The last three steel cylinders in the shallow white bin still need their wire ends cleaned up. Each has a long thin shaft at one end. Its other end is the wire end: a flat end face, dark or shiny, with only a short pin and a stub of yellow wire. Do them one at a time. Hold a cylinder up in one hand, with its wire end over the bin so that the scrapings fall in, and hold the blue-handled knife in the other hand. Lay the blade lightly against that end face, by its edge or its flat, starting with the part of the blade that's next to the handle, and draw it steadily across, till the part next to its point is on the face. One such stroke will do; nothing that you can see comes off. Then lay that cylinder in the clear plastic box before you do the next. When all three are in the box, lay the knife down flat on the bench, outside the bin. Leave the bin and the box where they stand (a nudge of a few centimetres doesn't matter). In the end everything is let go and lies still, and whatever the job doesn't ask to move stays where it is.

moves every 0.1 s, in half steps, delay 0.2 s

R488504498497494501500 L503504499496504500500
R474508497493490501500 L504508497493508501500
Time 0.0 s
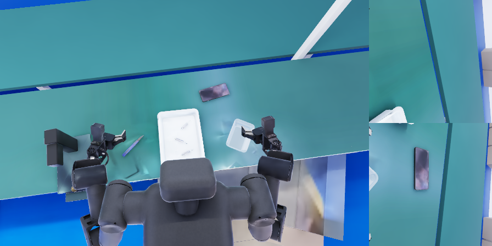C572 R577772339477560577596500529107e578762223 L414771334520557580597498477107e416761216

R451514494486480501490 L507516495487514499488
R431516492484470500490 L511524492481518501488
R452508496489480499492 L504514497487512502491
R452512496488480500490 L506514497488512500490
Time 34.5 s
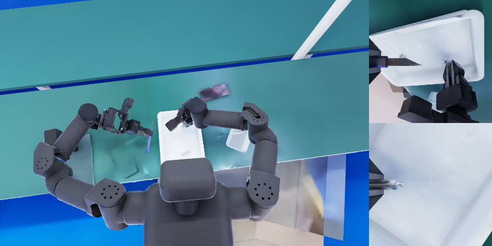C572 R498813349494600495437500578013e571725315 L455779325573567486567426493015e378719274

R504454484490532518490
R506472476491532520490e549526470
R509484471491532520490e551536462 L518504501
R507486470490534522490 L536508501
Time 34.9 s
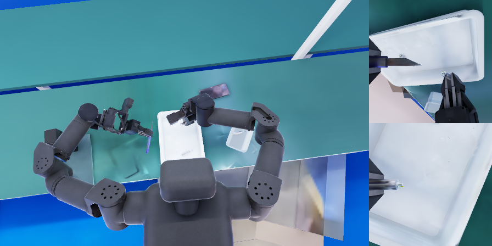C572 R498802346480598491456499590013e579726312 L455779325573567486567426493015e378720275

R506486473494528519490 L558512498e512508516
R507488479496524516490 L570514497e516514520
R504490480496522516490 L570514497
R506490481497522514490 L572514498
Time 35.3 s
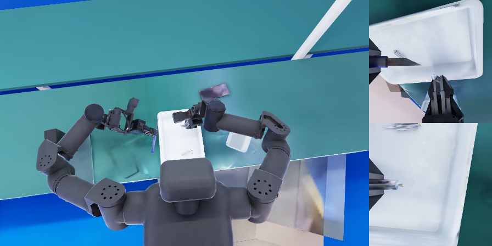C572 R500800342468594492474499597013e587731305 L463781326573567487567426493015e380721277

R508490482497522514490 L573516497
R505488482499520515490 L572514494
R504494489500512509490 L544508495
R504494489500512509490 L537510495
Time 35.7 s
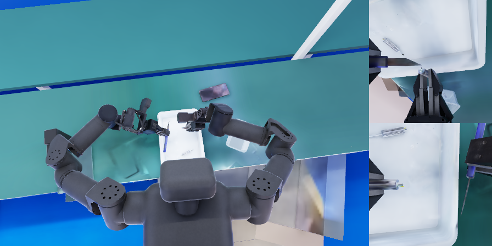C572 R501798338457590496489500599013e592735298 L477783327573567487567426493015e385725281

R504492489499516511490 L537512500
R507494488499516511490 L540514494
R504494489500512509490 L530512496
R505494491501510507490 L525510496
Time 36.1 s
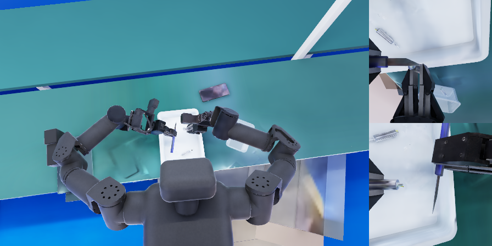C572 R502797335451587500499500600013e596739293 L485785326573567486567426493015e388728284

R502496496501506503490 L515506497
R502496496501506503490 L512508495
R502494496502508505490 L511510497
R503496495502508505490 L512510495
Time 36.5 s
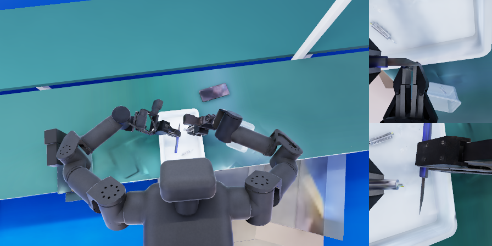C572 R502796334448585503506500600013e598741288 L489786326573567486567426493015e391730285

R505498496500506504490 L509510496
R503496495500506504490 L508510498e506514497
R504496497502508505490 L510510499
R502496496500506504490 L510506499
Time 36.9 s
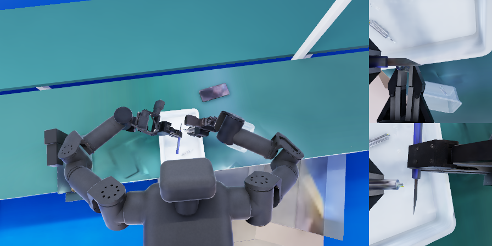C572 R503796333445583506510500599013e599743285 L491788326573567486567426493015e392731286

L503504499
hold
hold
hold
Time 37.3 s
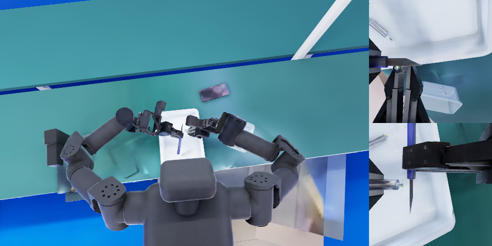C572 R503795332444582507513500599013e600744283 L492789325573567486567426493015e393733285

L503504499
L504506497
L508508498
L510508499
L511506497
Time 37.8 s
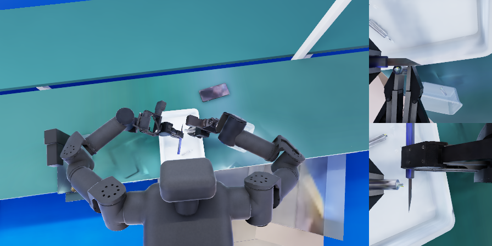C572 R503795332443582508514500599013e600744283 L493789325573567486567426493015e393733285

L509508496
L506506497
L506504497
hold
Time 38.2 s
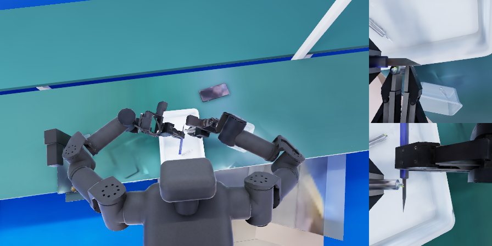C572 R503795332443582508514500599013e600744283 L494790325573567486567426493015e394734286

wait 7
L502500501
L502500496
L499500493
L498498487
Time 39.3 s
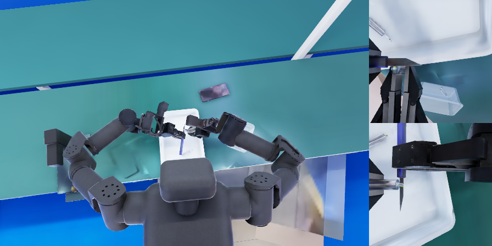C572 R503795332444582508514500599013e600744283 L495791325573567486567426493015e394734286

L499498486
L499498486
L497498485
L497500485
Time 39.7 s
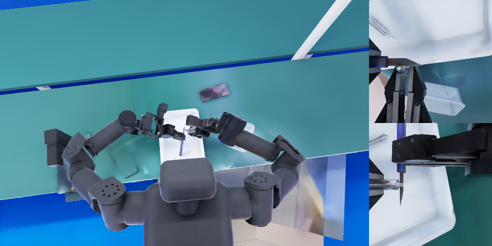C572 R503795332444582508514500599013e600744283 L495791323573567486567426493015e393734285

L499500486498502499490
L499498486
L498498483
L498498487
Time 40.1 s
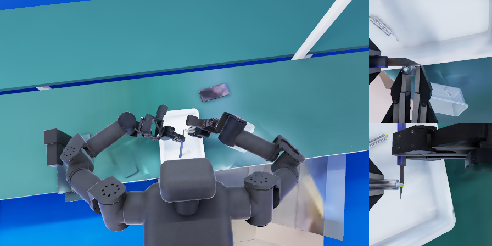C572 R503795332444582508514500599013e600744283 L495791321573567486567426493015e392734283

L500498488497502501490
L500498488
L500498488
L501498487
